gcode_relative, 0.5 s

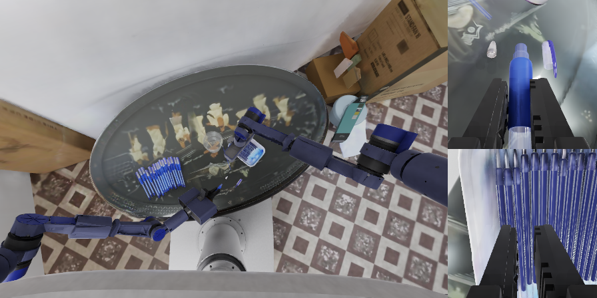R 420 -67 49, 4 -4 -100, 78 -63 6, 7. L 227 30 57, 56 -70 -44, -51 -71 49, 9. Base. Head 0 76. Camera 216 0 932, 22 0 -97, 2 -100 0

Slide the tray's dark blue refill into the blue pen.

T1 G91 G1 X1.9 Y-2.4 Z-5.2 A-0.4 B-0.6 C0.7 S5.5
T2 G91 G1 X0.0 Y0.0 Z0.0 A0.0 B0.0 C0.0 S0.0
